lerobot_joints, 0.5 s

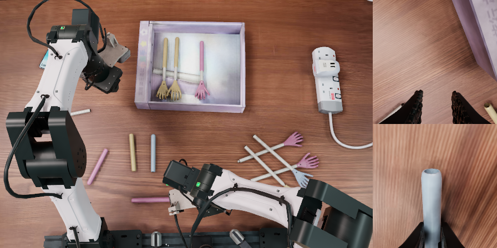R joints 64 97 50 -45 1 -40, 116 -21 13, 0 -4 -100, 97 23 -1, 12. L joints -1 120 100 -68 6 31, 411 234 90, 3 -12 -99, -51 -85 9, 24. Camera 40 30 906, 30 0 -95, -2 -100 -1
{"right_j1.pos": 64.3, "right_j2.pos": 96.5, "right_j3.pos": 50.1, "right_j4.pos": -45.0, "right_j5.pos": 1.4, "right_j6.pos": -39.7, "right_grip.pos": 13, "left_j1.pos": -0.7, "left_j2.pos": 120.4, "left_j3.pos": 99.8, "left_j4.pos": -67.7, "left_j5.pos": 6.0, "left_j6.pos": 31.0, "left_grip.pos": 27}

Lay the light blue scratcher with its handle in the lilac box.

{"right_j1.pos": 64.3, "right_j2.pos": 93.1, "right_j3.pos": 54.7, "right_j4.pos": -53.7, "right_j5.pos": 0.2, "right_j6.pos": -40.3, "right_grip.pos": 0, "left_j1.pos": 18.4, "left_j2.pos": 116.9, "left_j3.pos": 93.3, "left_j4.pos": -66.4, "left_j5.pos": -0.4, "left_j6.pos": 88.6, "left_grip.pos": 27}
